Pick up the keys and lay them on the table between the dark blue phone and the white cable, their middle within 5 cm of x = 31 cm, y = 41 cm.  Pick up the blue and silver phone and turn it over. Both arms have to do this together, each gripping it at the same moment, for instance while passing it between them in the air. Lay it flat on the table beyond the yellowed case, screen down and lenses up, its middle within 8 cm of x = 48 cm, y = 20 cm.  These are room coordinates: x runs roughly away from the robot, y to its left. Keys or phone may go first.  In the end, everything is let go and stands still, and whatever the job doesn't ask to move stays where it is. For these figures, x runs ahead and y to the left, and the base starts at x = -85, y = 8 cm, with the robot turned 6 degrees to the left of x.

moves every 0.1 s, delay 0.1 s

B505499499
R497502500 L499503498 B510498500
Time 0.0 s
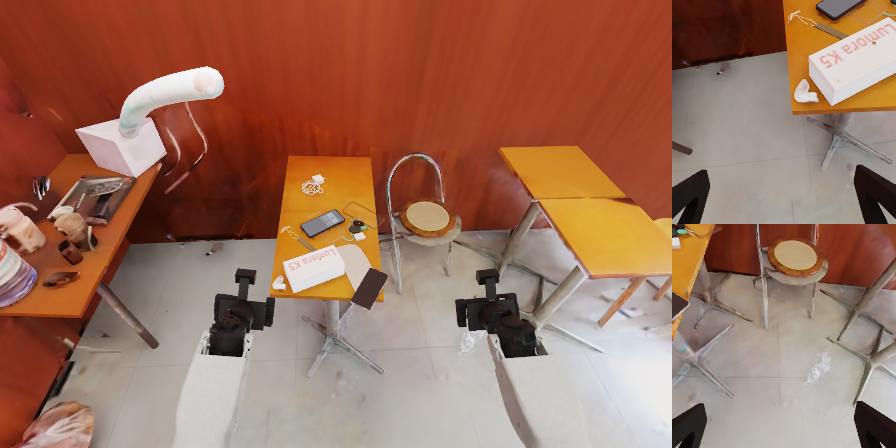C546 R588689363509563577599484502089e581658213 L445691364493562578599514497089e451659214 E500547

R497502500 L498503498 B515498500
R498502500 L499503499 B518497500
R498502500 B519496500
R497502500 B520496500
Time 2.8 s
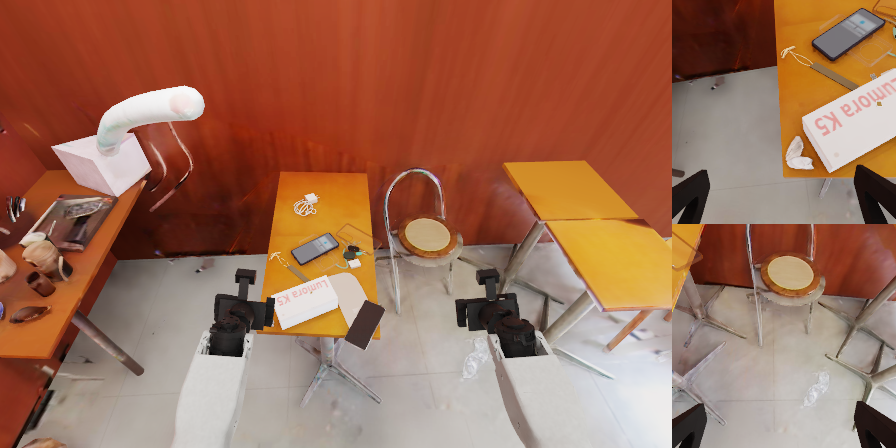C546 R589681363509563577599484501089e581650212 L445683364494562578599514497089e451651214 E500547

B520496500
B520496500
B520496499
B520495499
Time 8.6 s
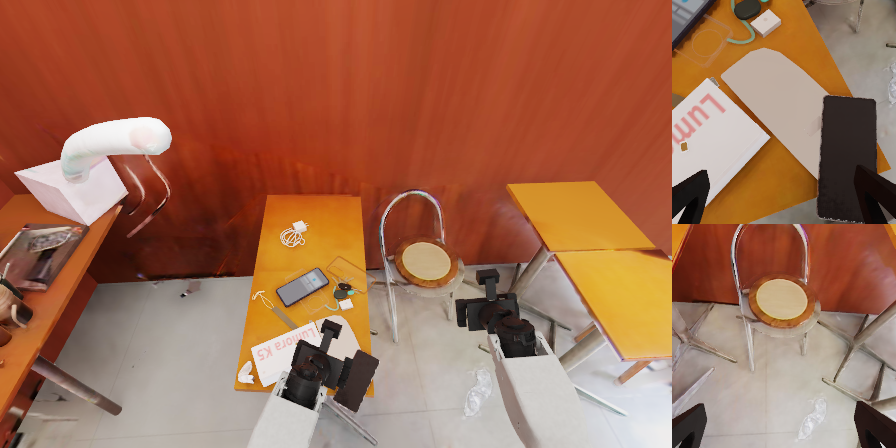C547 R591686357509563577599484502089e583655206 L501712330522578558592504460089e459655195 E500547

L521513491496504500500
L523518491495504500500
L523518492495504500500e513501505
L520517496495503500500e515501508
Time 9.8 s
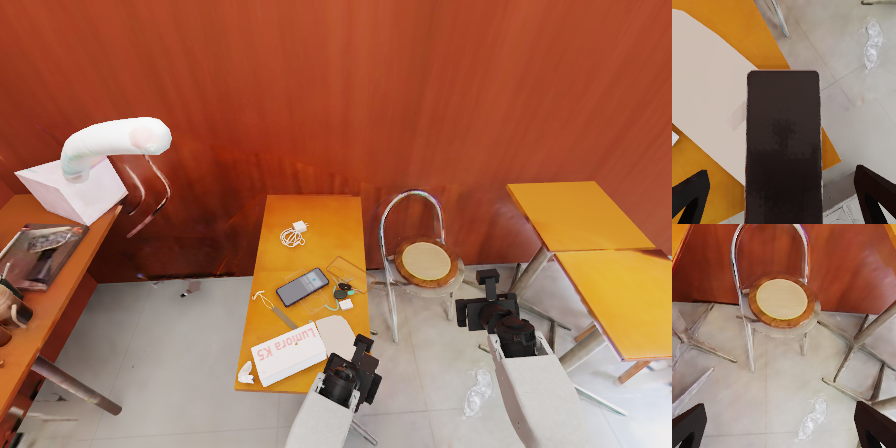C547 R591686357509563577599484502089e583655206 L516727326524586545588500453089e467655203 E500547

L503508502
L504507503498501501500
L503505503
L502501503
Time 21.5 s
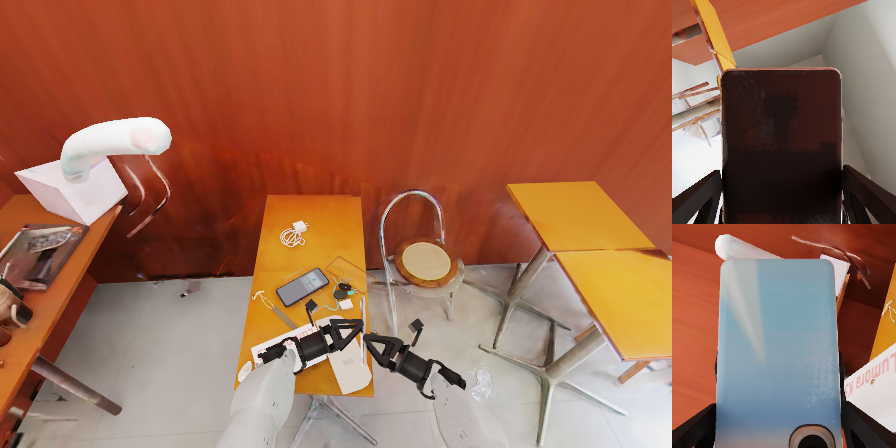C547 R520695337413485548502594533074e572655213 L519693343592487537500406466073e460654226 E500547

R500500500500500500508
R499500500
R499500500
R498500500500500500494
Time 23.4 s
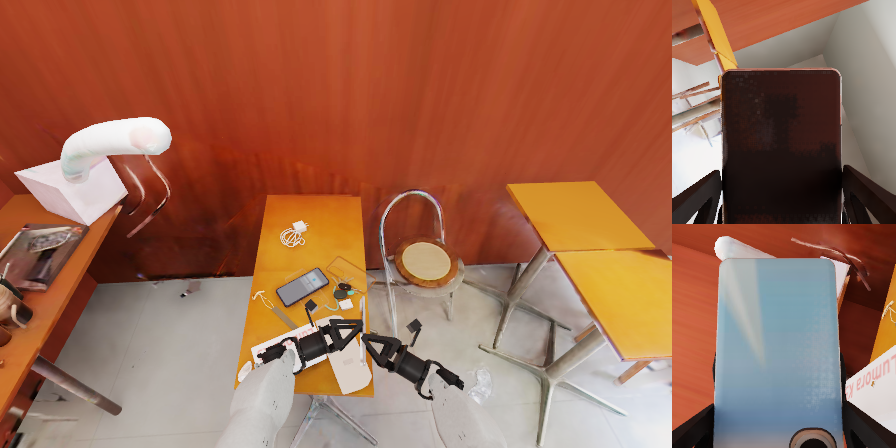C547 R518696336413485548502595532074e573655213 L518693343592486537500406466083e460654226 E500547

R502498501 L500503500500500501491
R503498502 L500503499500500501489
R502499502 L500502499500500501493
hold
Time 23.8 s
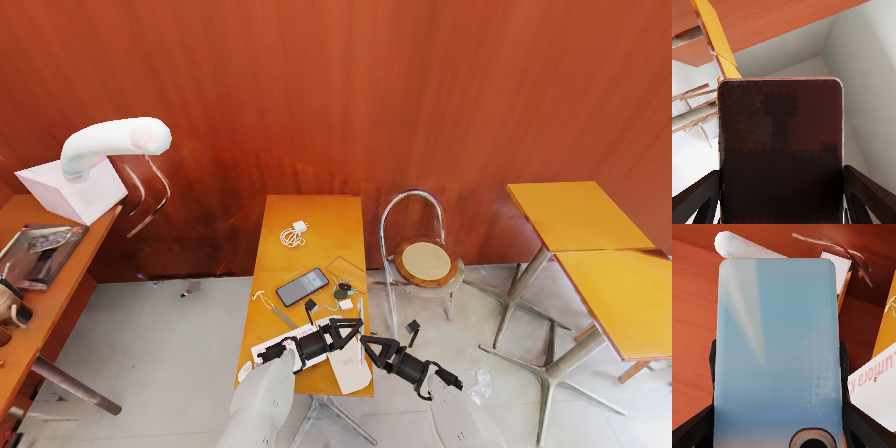C547 R518695336413484547501594533074e573655213 L518693344592487537501406466075e460654226 E500547

hold
hold
L499500500500500500515
L499500500500500500515
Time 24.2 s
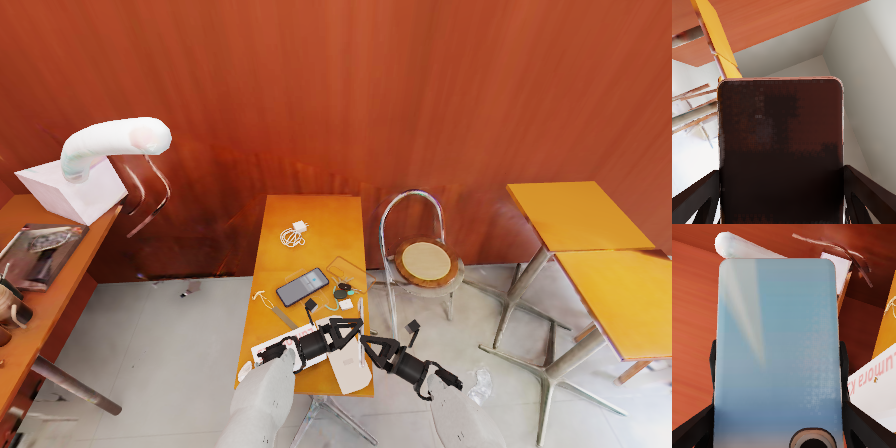C547 R518696336413485548502595533074e573655213 L519693344592487537501406465080e460654226 E500547

R503499499 L491501500500500500509
R505498499 L483502500
R515499499500500499490 L480505500500500505500
R525500500500501496490 L478508501500500509500
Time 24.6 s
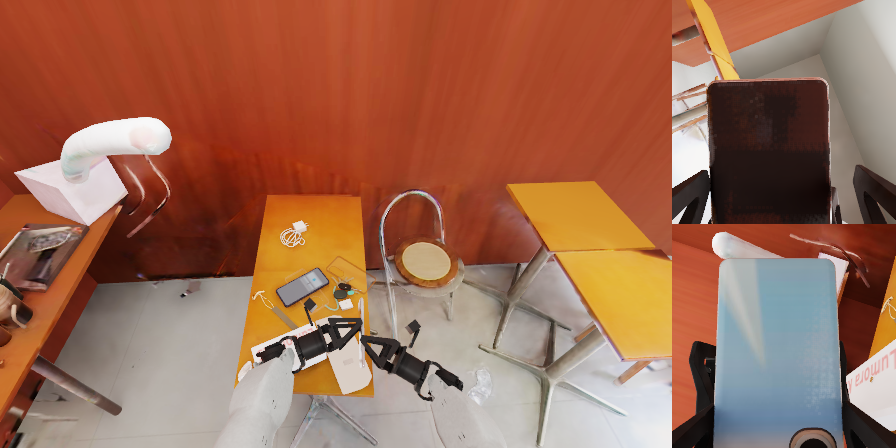C547 R519696336413486548503595533074e574655212 L516692343592487536500406465088e459654226 E500547

R534501500500502490490 L488511502501501514500
R537503499500503486490 L500515502502502518500e483499501
R535503497500504483490 L507515502502502519500e486499501
R532503496500504482490 L509514502503503519500
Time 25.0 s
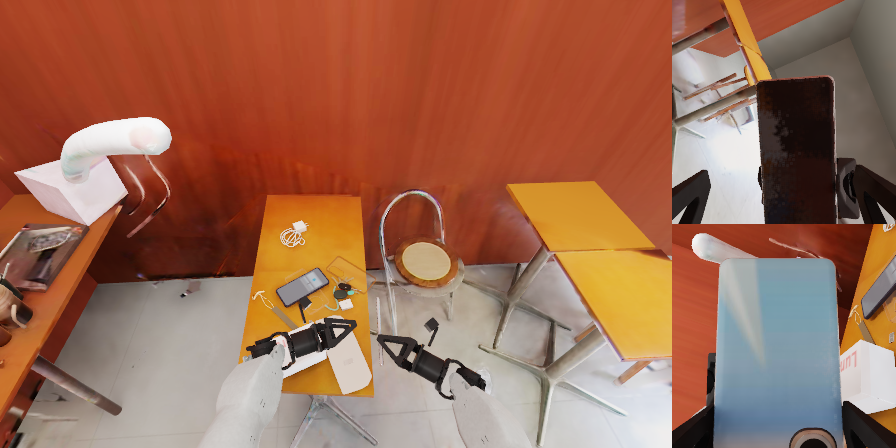C547 R533697337415502552521593531074e581655208 L515698343594507534520409463088e454654225 E500547

R531502495500504482490 L506513505503502519500
R530502496501504482490 L507513505503502519500
R532502497501504482490 L508513504503502519495
R533502498501504482490 L508514502503502519495
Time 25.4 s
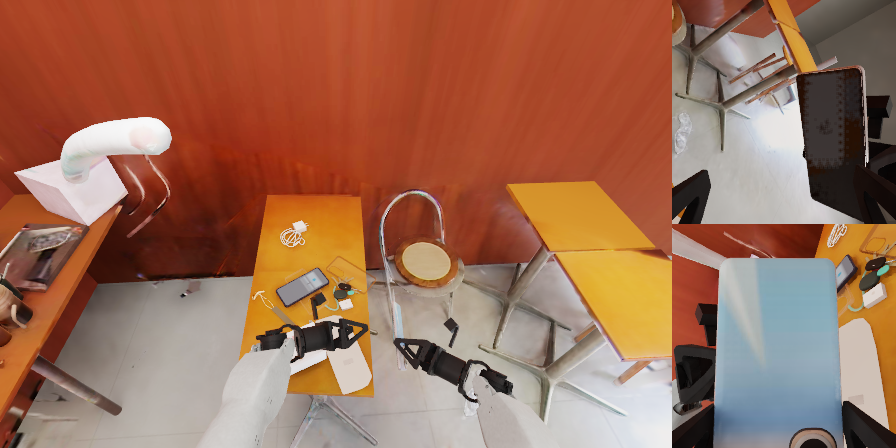C547 R545700335422524558546584528074e587654200 L519703345590529532541419458087e452653226 E500547

R533502498500504481490e520496486 L508513503502502519500
R532502497500504481490e520495487 L507513503502502519500
R532501497501503481490 L508512504503502519500e496498509
R531502497501504482490 L509512505503502519500e496498510
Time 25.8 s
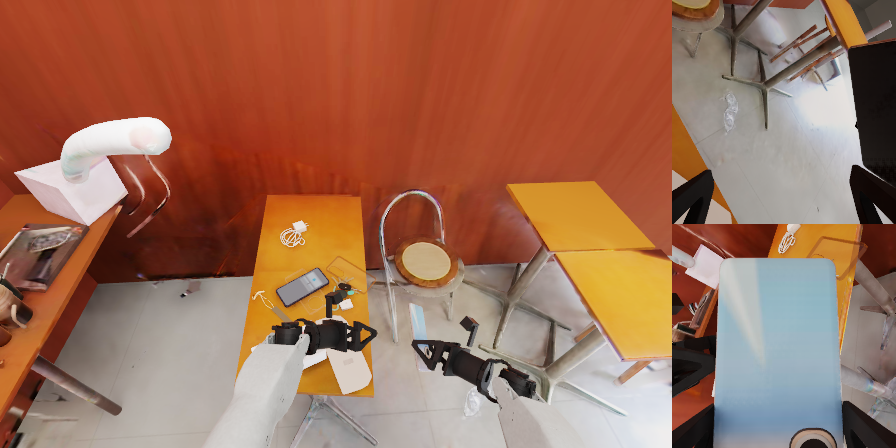C547 R558701335435543562569569524074e593653195 L523708345580551531560434454084e452653227 E500547

R532502498500504482490 L507513504503503519500
R533502498500504481490 L505512506503502519500
R533502498500504481490 L506512506503502519495
R534501499501504481490 L509512504502502519495
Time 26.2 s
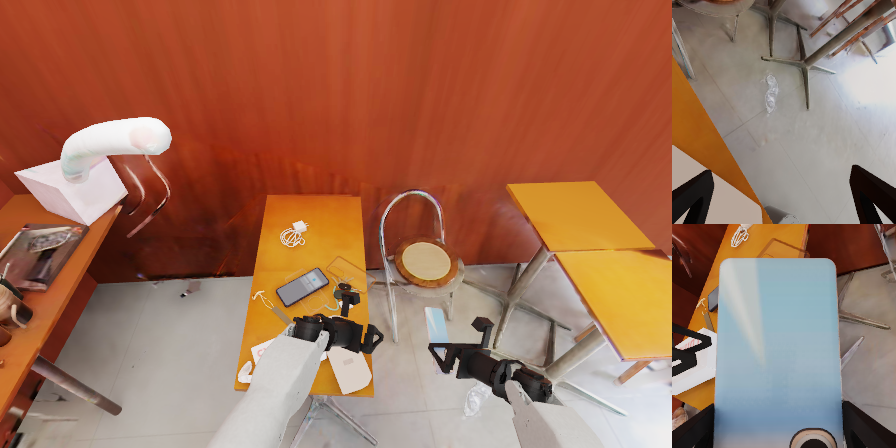C547 R570703334452559565585549519074e597651192 L525714347564570531574454450082e453653231 E500547

R533501499500504481490 L513511503502503518500
R533502498500505481490 L512511504503502518500
R531502499500504482490 L510511505503502518500
R527501499501503484490e513496497 L507511504502501516500e509497514
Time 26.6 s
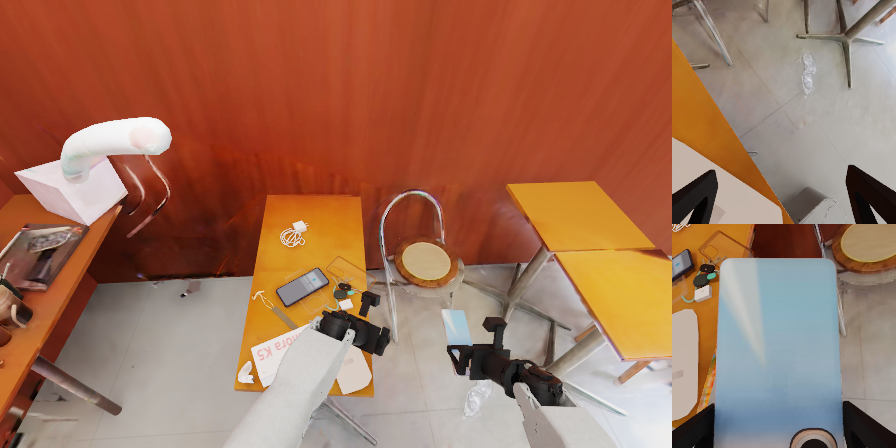C547 R583704334473569568596525512074e600650189 L530718348546583533581476446079e458652234 E500547

R521500500501502488490e513496498 L507509502501501512500e505497512
R518499500501502490490 L503506504501501509500
R514499500500502491490 L499506505501500509500
R511500500500501492490 L499506504501500508500
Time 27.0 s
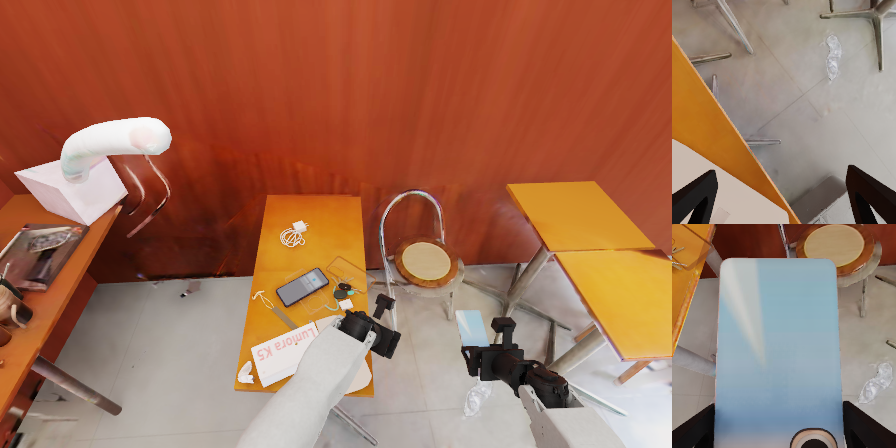C547 R591704334486572568599511509074e603649189 L532721348534588533582489444079e461651238 E500547

R509500500500501494490 L503505501501501506500
R509499500501501494490 L503505500501501505500
R507499500501501495490 L500504501500500505500
R507498501501500496490 L499504502500500505500
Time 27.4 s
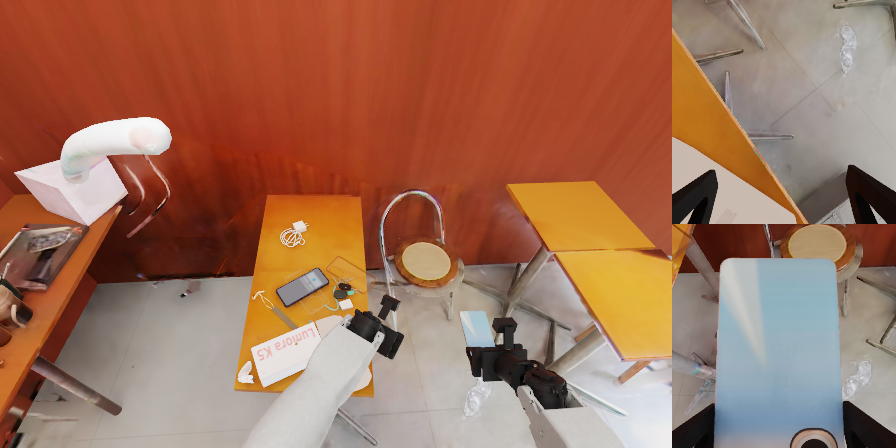C547 R594705334492572569600505507074e604649189 L534722348529590533582494443079e463651239 E500547

R508499501500501495490e509497501 L500503502501500505500e499498507
R510499501500501494490 L501503501501500505500e499498507
R506498501501500496490 L499503501
R502497501 L495502503
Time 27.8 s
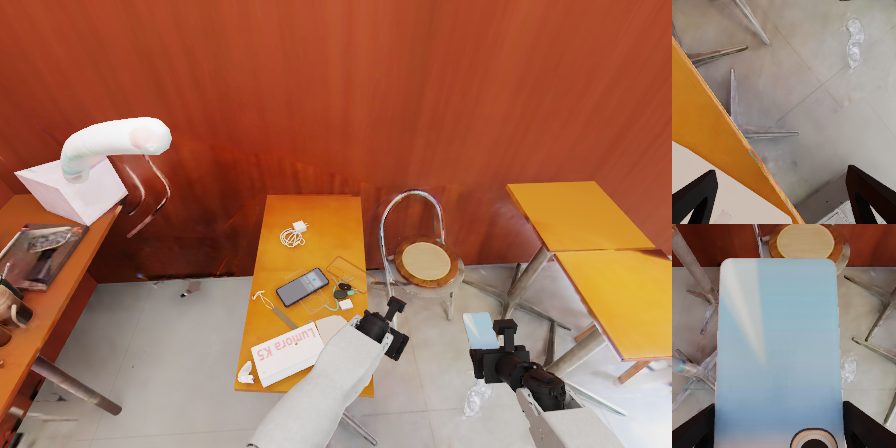C547 R596706333496573568600500506074e606648188 L536723348526590534582498442079e464650241 E500547

R501497501 L494503502
R501498501 L495502502
R501498502 L495502502
R501498502 L496501501
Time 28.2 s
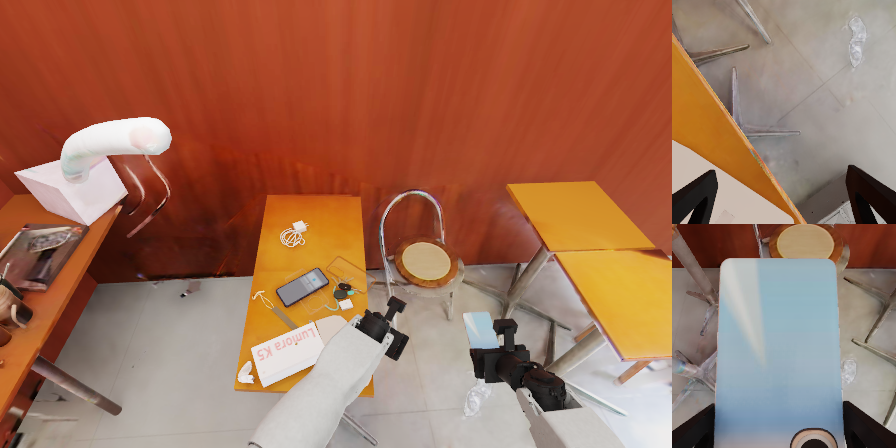C547 R596705333496573569600500506074e606648188 L536723348525591534582499443079e464650241 E500547

L497501501
L498501501
hold
hold
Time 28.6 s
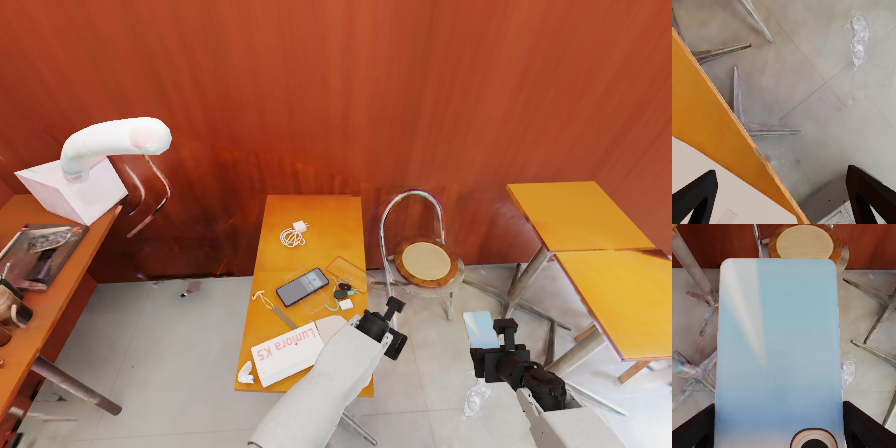C547 R596705333496573569600499506074e606648189 L535723348524591534582499443079e464650242 E500547

hold
B505502500
B509505499
B514507499
B516509499
B517510499
B518511499
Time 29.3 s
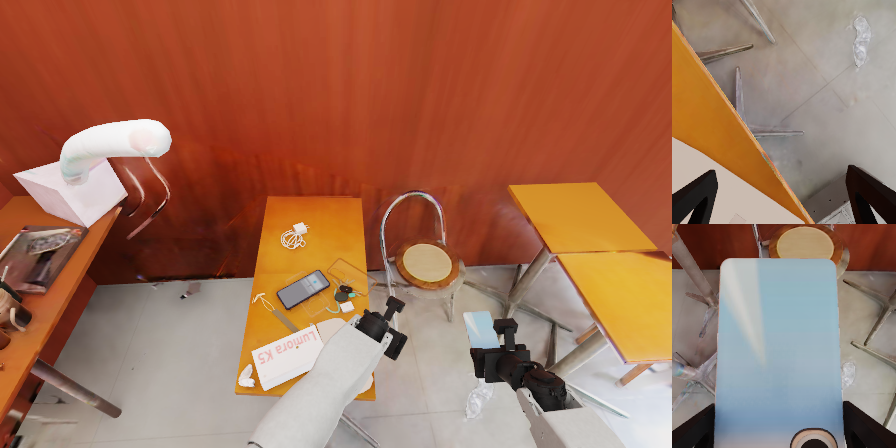C547 R589707337497573569600499506074e599649192 L529725352525591534582499443079e457651246 E500547

B518511499
B518511498
B517511498
B517511499
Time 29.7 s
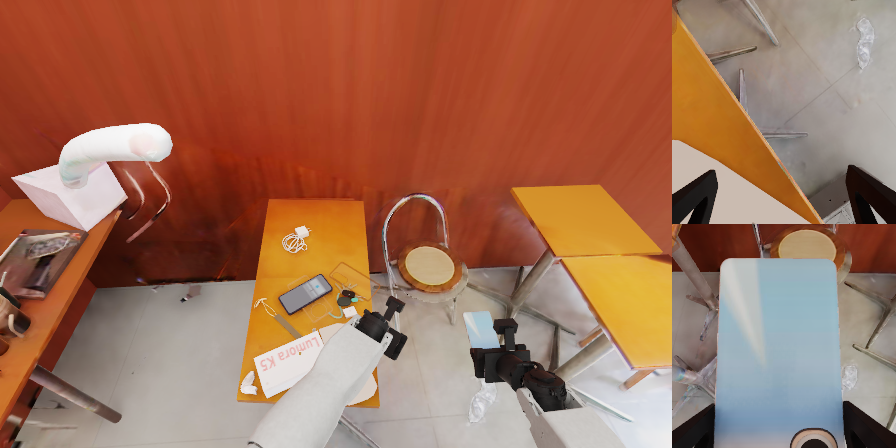C546 R593705337497573569600499506074e603648193 L532724353524591534582499443079e461650246 E500547

B517511499
B517510499
B517510499
B517510498
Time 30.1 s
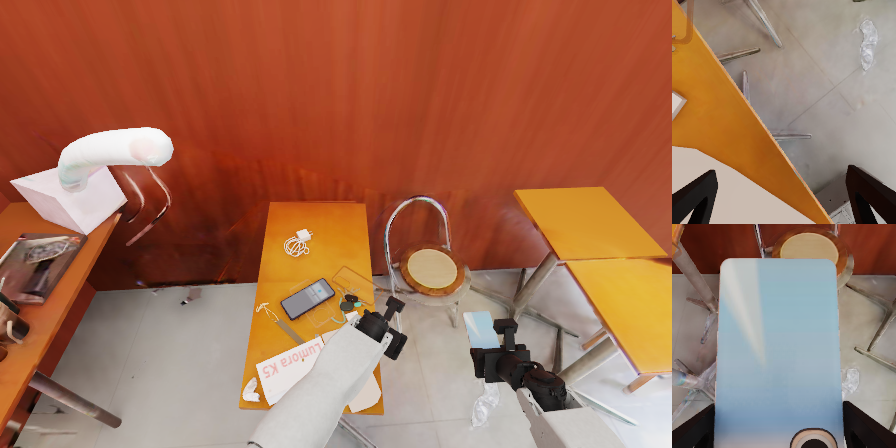C547 R593700336496573569600499506074e603643191 L532718351524591534582499443079e461645244 E500547

B517511498
B517511498
B518511499
B518511499
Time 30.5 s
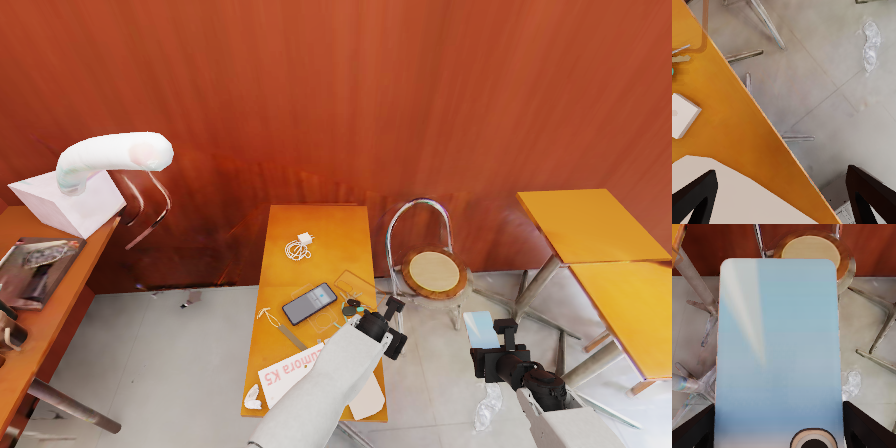C546 R593704339497573569600499506074e603646194 L533722354524591534582499443079e461648247 E500547

B518511499
B517511499
B517511499
B517511498
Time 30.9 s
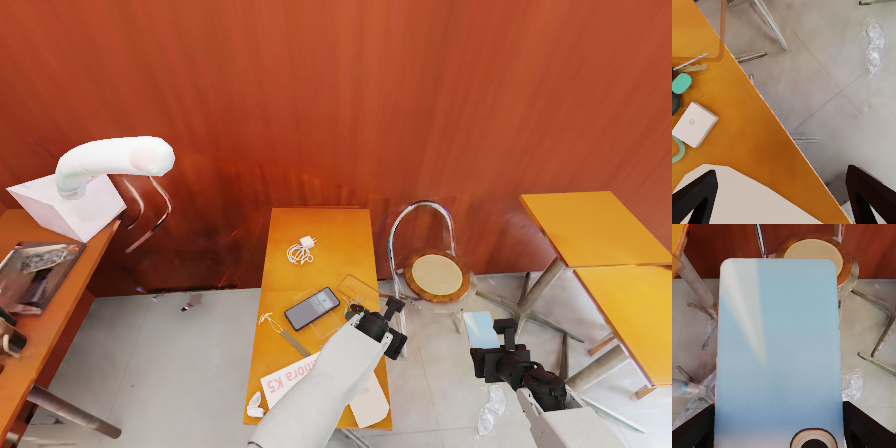C546 R595704337496573569600499508074e608647192 L534722351524591534583499444079e465649243 E500547

B517510498
B517510498
B517510499
B517511499
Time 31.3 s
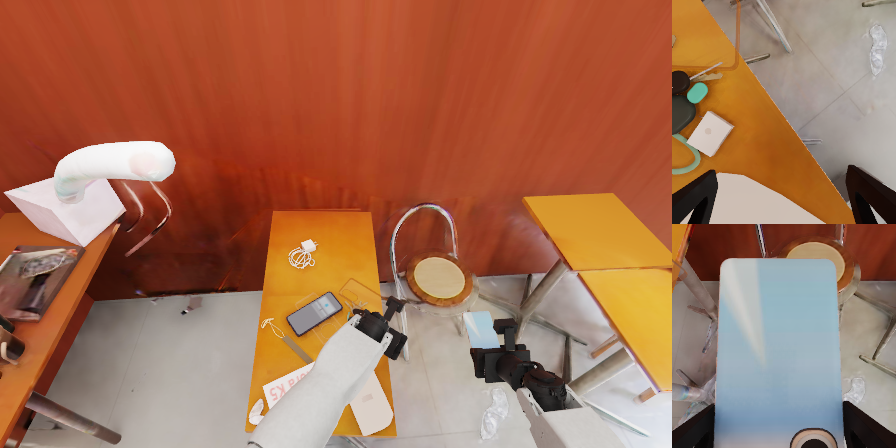C547 R590706336496573569600499507074e602649191 L529724350524591534583499444079e459651243 E500547

B518511499
B518511499
B518511499
B517511499
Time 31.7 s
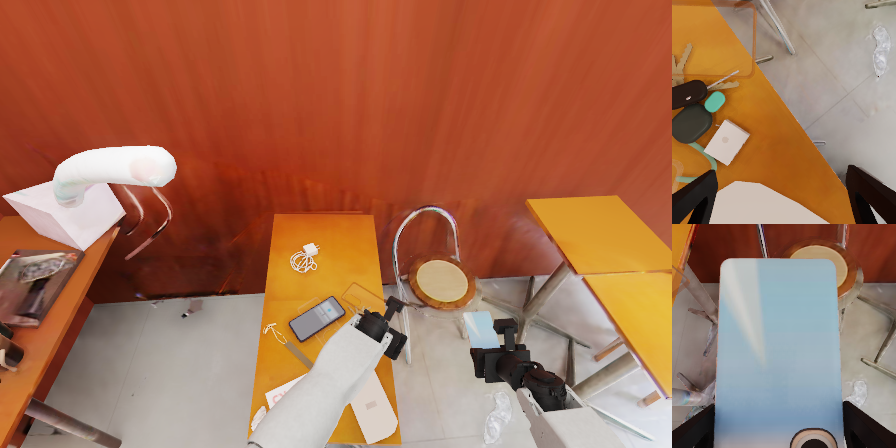C546 R591703339496573569600499506074e601645194 L530721354524591534582499443079e459647247 E500547

B517511498
B517511498
B517511498
B517510499
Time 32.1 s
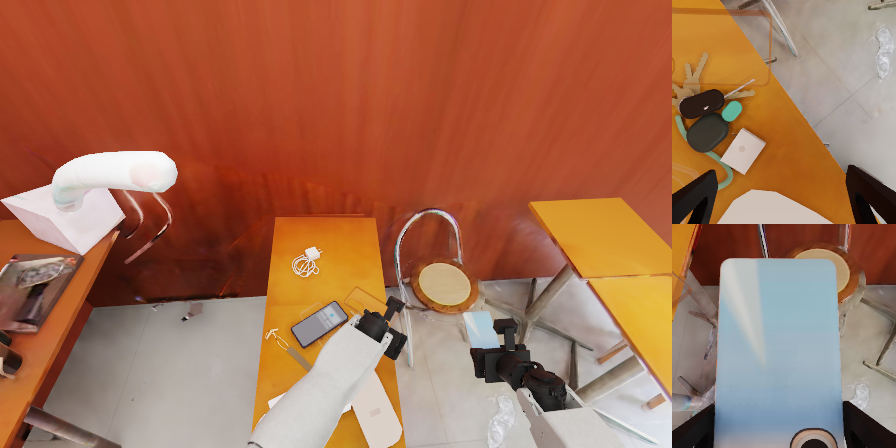C546 R592705337497573569600499506074e602648193 L531723353524591534582499443079e460650246 E500547

B517510499
B517510499
B517511499
B518511499
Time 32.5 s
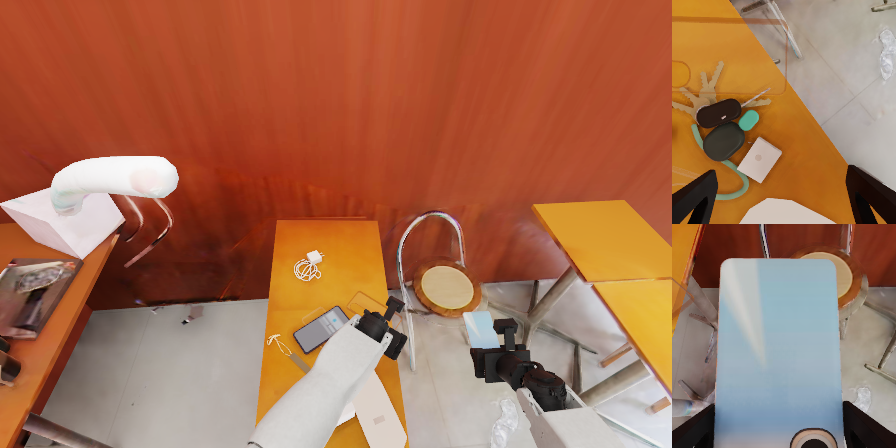C546 R591702339497573569600499506074e601645194 L530721354524591534582499443079e459647247 E500547

B518511498
B518511498
B518511499
B517511499
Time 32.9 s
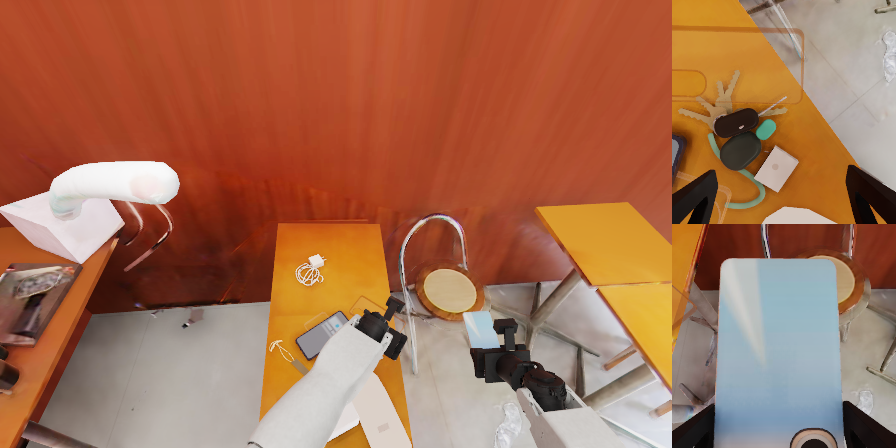C546 R591704340496573569600499507074e602647195 L530722355524591534582499443079e460649247 E500547

B517511499
B517511499
B517510499
B513508499
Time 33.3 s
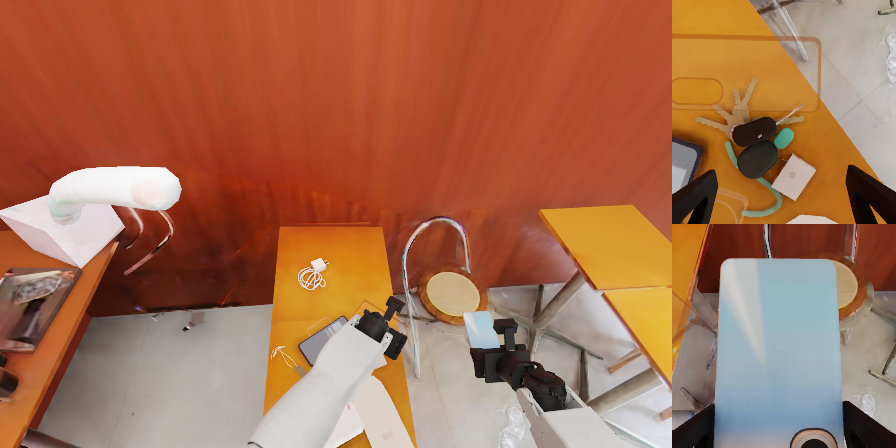C546 R593705339496573569600499507074e605648194 L532723353524591534583499444079e462650246 E500547

B509505499
B505503499
hold
hold
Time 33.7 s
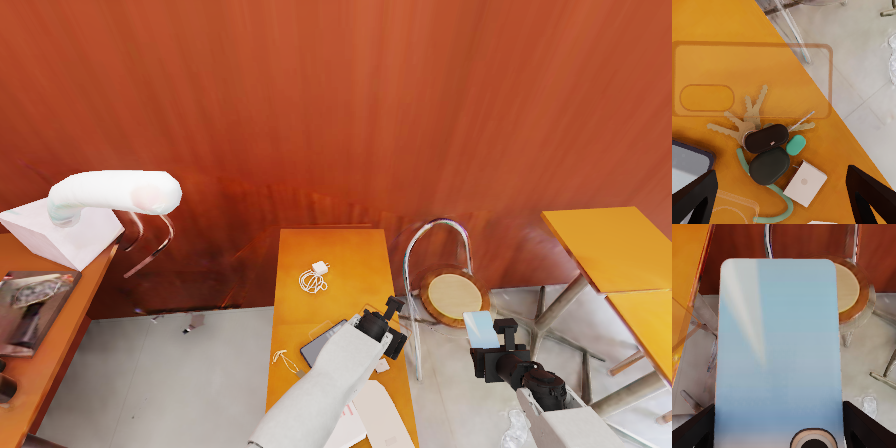C546 R592703339496572569600499507074e603646194 L531721354524591534582499443079e461648247 E500547

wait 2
L500505500
L499510501499499500500
L499521504498496501500
L500528507497495501500
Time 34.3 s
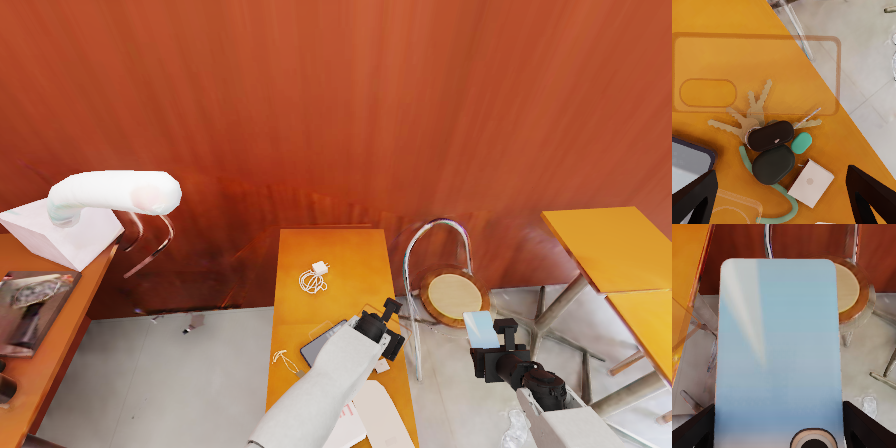C546 R592703339496572569600499507074e603646194 L529726354522592533584500445079e462648248 E500547

L505517504498497500500
L505513504499498500500
L504514505500498500500
L501517504499497501500e506495513
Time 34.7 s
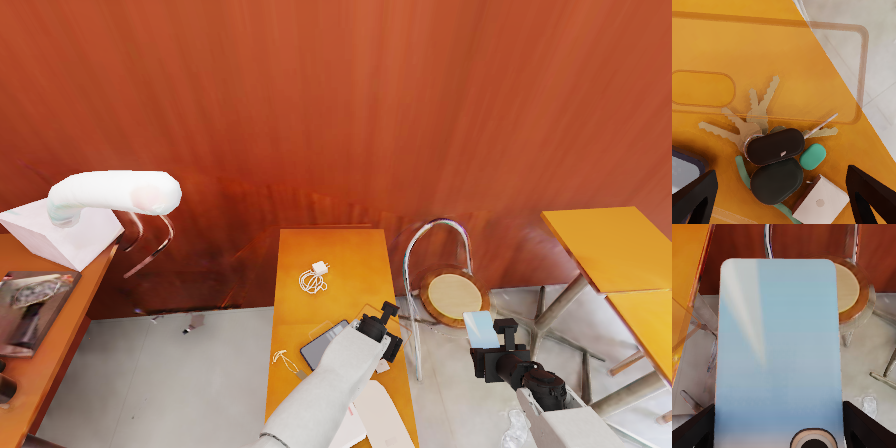C546 R592703339496573569600499507074e603646194 L529734356519593533586500449079e467647250 E500547

L502515502e503495512
L502510504
L498509504
L501507501
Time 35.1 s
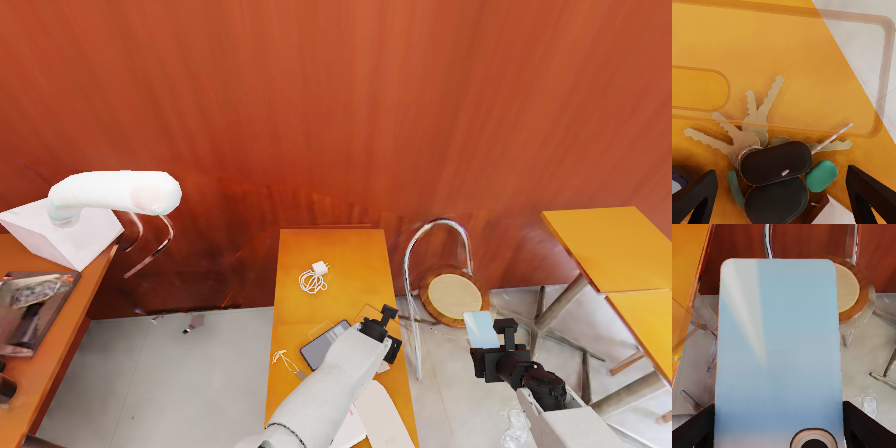C546 R592703339496572569600499507074e603646194 L529739357518593533587501451079e469645254 E500547

L502507500
L502507500
L503507500
L503504501500500499492
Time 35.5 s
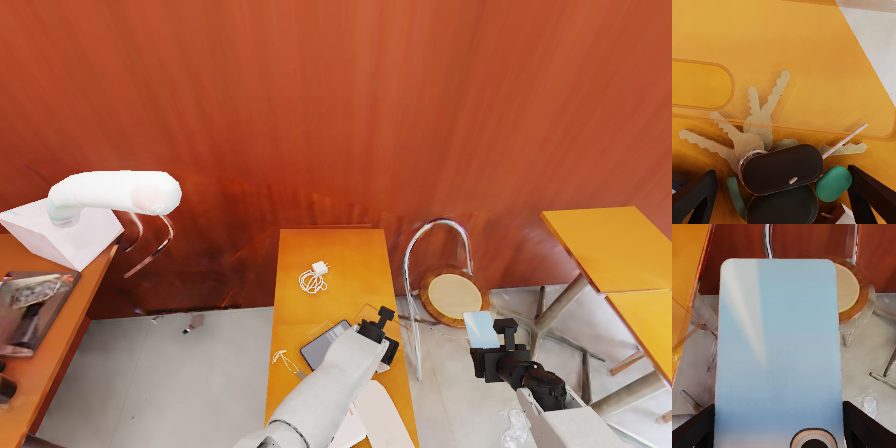C546 R592703339496572569600499507074e603646194 L528743357518593532587500451079e470644255 E500547

L503503501500500500492e497497507
L503502500500500499485e495498507
L502501501500500499485
L500501499500500500485
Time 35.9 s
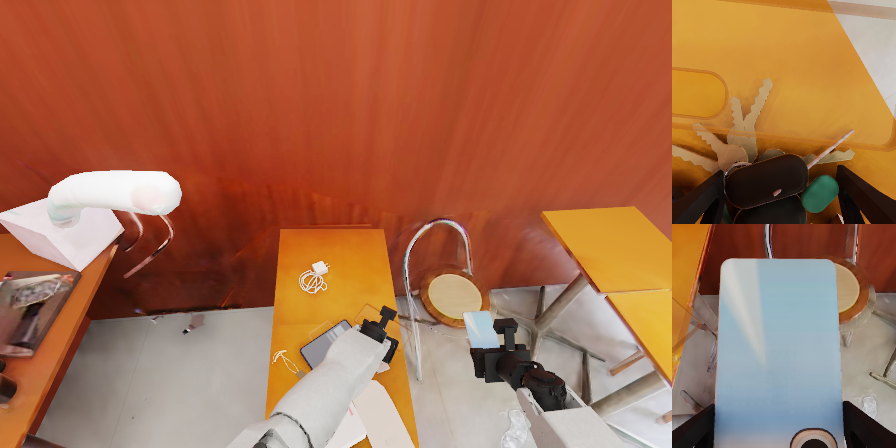C546 R592703339496572569600499507074e603646194 L530743358518593533587500451063e469644257 E500547

L501501498500500500485
L500501498499500500485
L500501498499501499485
L500501499500500499492
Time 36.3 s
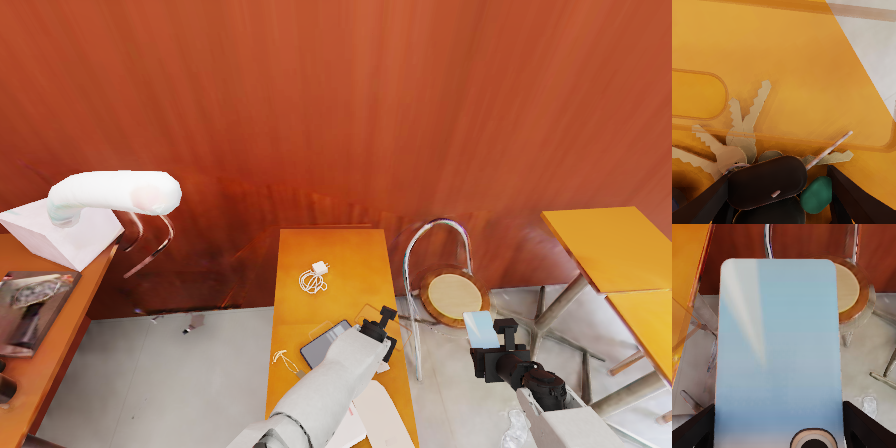C546 R592703339496572569600499507074e603646194 L530743358518593533587500451055e469644257 E500547

L500500500500500500492
L500501499500500500492
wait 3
L500498499
L499496498
L496491496
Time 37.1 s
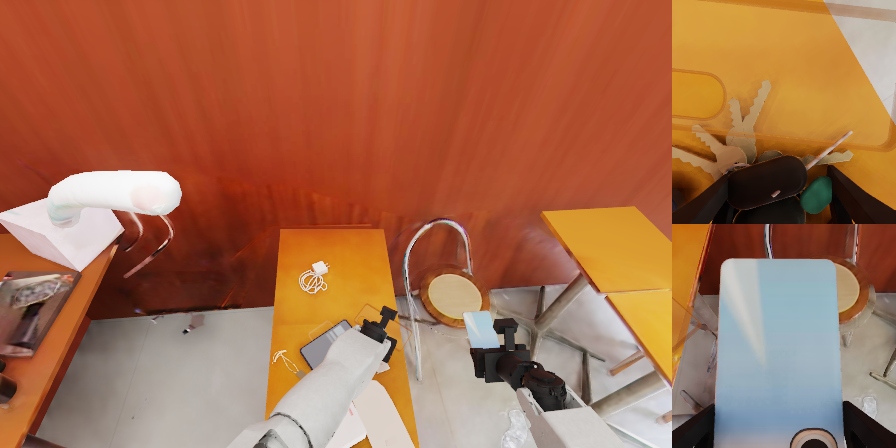C546 R592703339496572569600499507074e603646194 L530742357519593533587500451055e468644256 E500547

L494486496
L492476498502500499490
L490471498503500499490
L489467499505500498490
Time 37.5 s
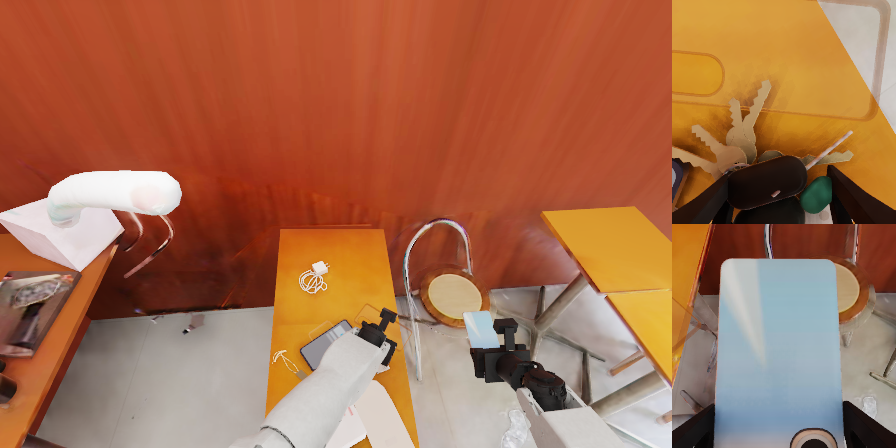C546 R592703339496572569600499507074e603646194 L528735353520592533587500450055e462646251 E500547

L488467499505500498490e469504488
L491475499503499498490e473501494
L491482501502500500490
L494490504
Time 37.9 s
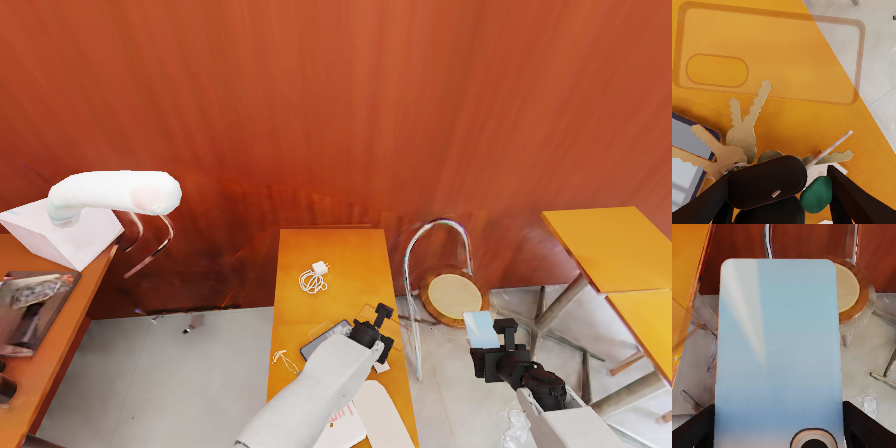C546 R592703339496572569600499507074e603646194 L524727352521591536587499451055e454648247 E500547

L500493503
L502496503
L502496503
L502496503
L502496503
L501497503
L501498502
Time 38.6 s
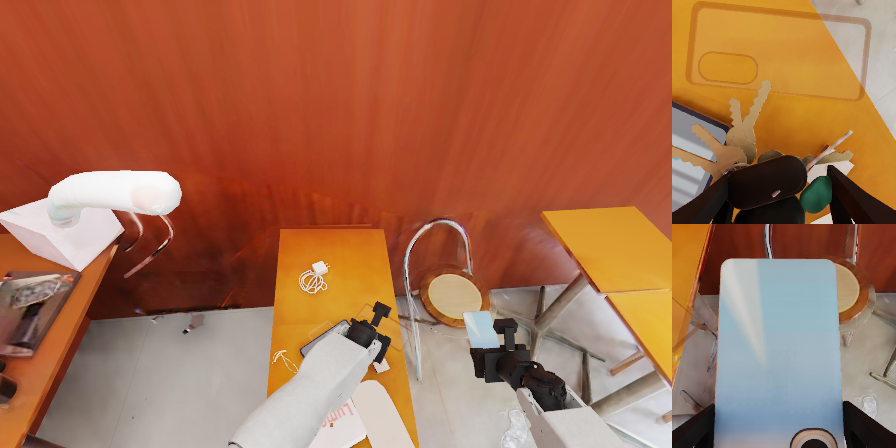C546 R592703339496572569600499507074e603646194 L524726352521591536587500450055e452648247 E500547

L501498502
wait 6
R495502505 L497501502
R492503510499500500490 L493501504
R485505521498499500490 L487502509
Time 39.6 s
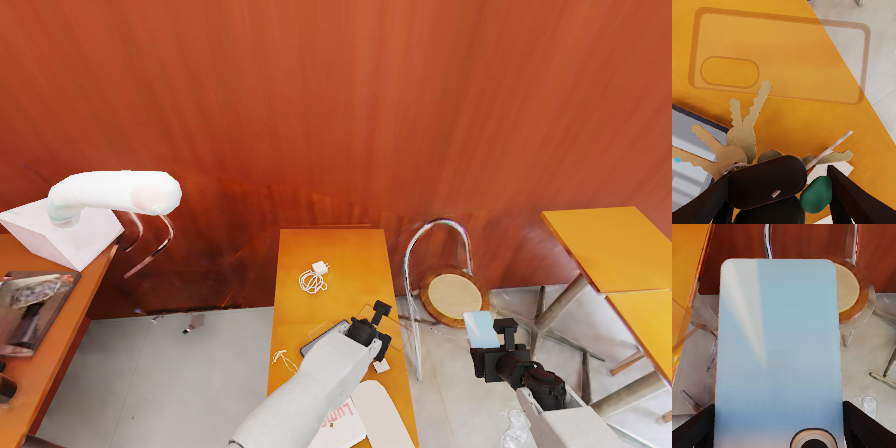C546 R592704340497573568600498507074e602647197 L524725353521590537587500450055e452647248 E500547

R477506529497499500490 L481504512
R480505528 L481504512e483493515
R481503529499500500490 L478505512e482492516
R480507529498499500490 L476504513499501501490
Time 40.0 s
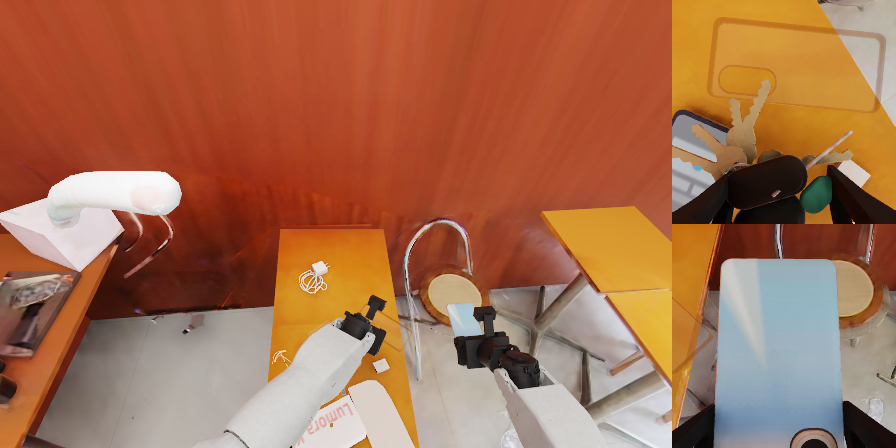C546 R583706349495575566600499509074e598649207 L520726356522591536586499450055e448646252 E500547

R480508530497499499490e491503536 L474503516
R479505533498500500490 L476502516
R477504533498499500490 L478503514
R476506532 L480505511499500501490
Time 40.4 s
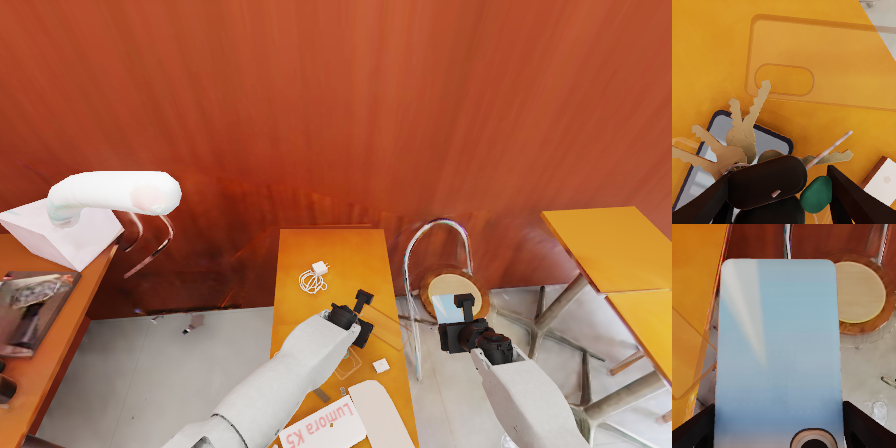C546 R575711360495578562599498510074e594650219 L512726363522591536587499450055e444643257 E500547

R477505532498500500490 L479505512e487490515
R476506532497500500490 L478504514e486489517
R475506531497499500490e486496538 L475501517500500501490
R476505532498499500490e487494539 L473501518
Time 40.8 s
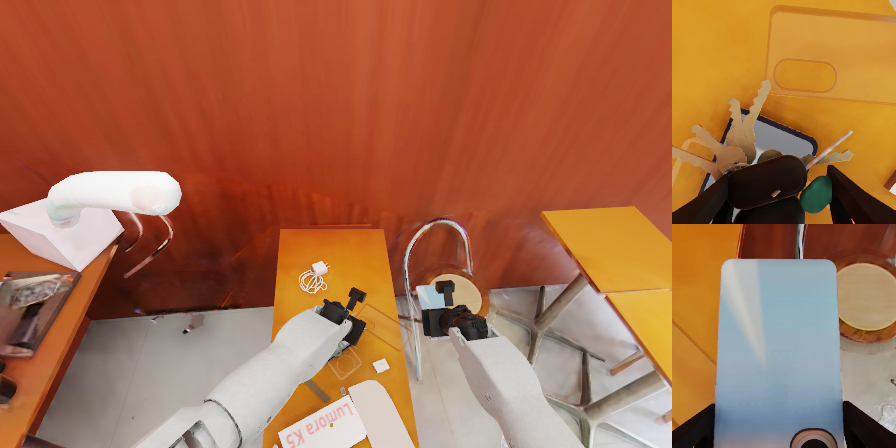C546 R567715370495581559599498511074e587650232 L506728366521591535586499449055e441640261 E500547

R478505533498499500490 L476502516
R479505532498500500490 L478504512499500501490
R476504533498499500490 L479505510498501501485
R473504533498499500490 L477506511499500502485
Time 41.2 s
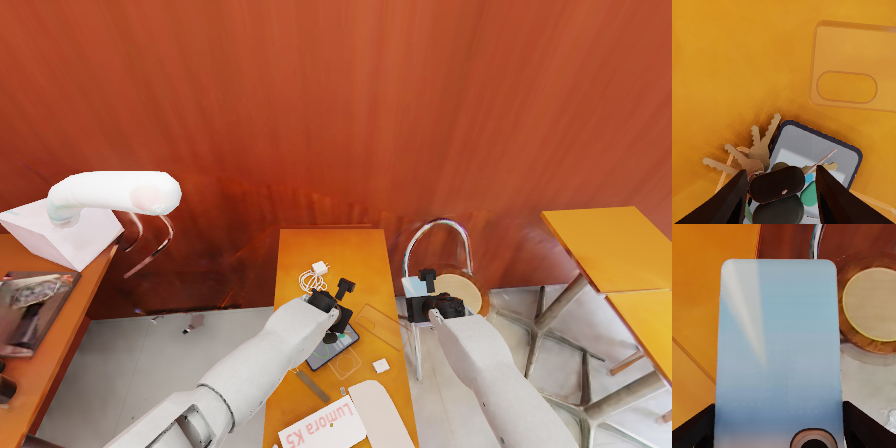C546 R559718381495583556599498512074e581647246 L500727372522591534586499449040e439637265 E500547

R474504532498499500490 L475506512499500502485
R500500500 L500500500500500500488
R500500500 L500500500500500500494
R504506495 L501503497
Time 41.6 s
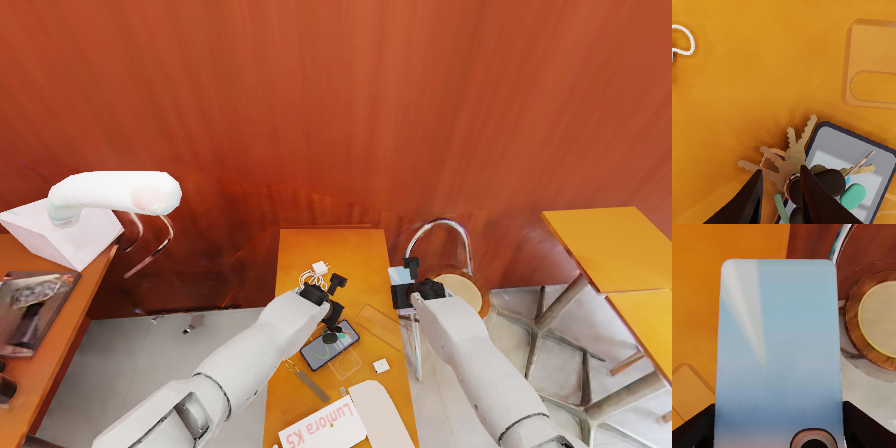C546 R551716388492582557599499515074e576645254 L496726376520591536586501449020e438636268 E500547

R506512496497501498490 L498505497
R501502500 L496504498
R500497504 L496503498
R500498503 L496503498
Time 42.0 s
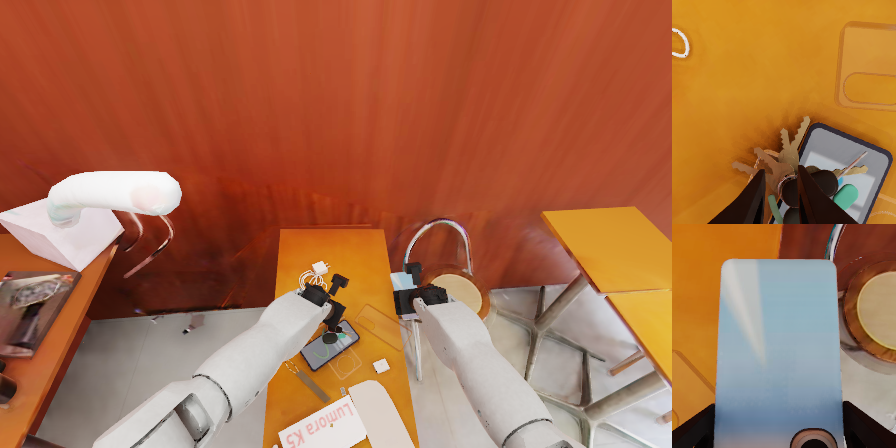C546 R554721386494584554599498513074e577645253 L496727375521591535586500448020e438636268 E500547

L496503498
L498503498
L499503498
L499502499
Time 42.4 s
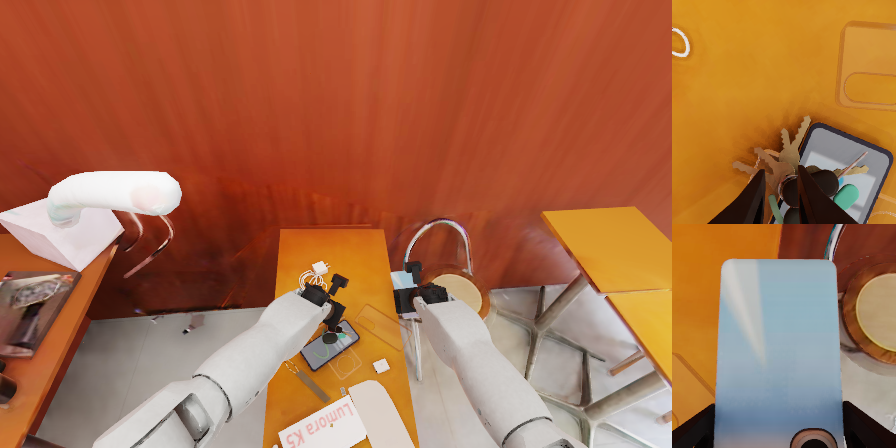C546 R554720386495584554599498513074e577645254 L496727375521592535586500449020e438636268 E500547

hold
hold
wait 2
L500500498500502500528
L499501497499504501528
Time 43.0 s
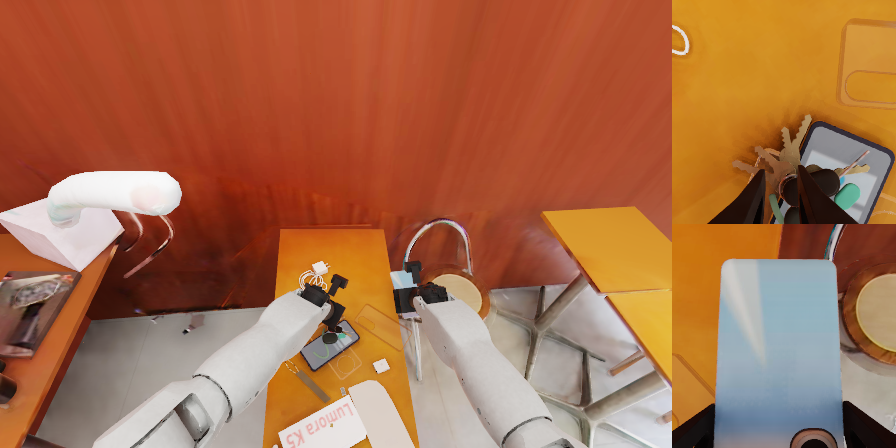C546 R554720386495584554599498513074e577645254 L496728375521592534586500448025e438636268 E500547

L498501494498509503540
L495500494498513504525
L493497494498515504514
L490497495498516504500
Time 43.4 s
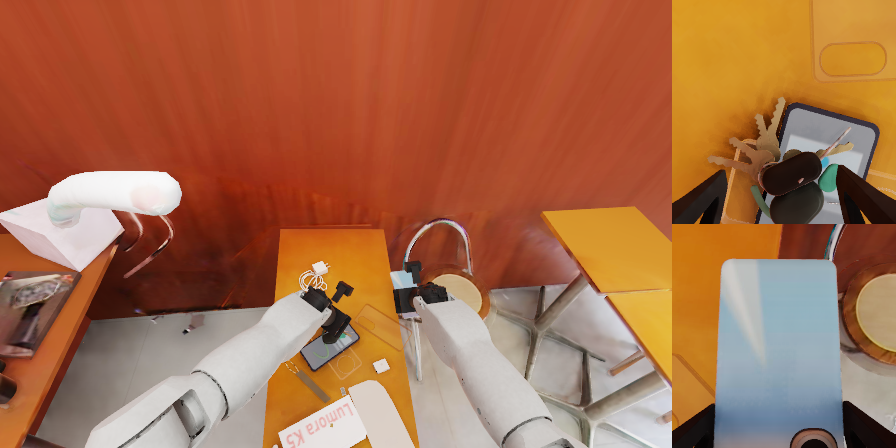C546 R554720386495584554599498513074e577645254 L497730369523594526575500434068e435633270 E500547

L490498494498516504500
L493497496499514504500
L496496499499510503500e490486514
L497496499499509502500e492487513
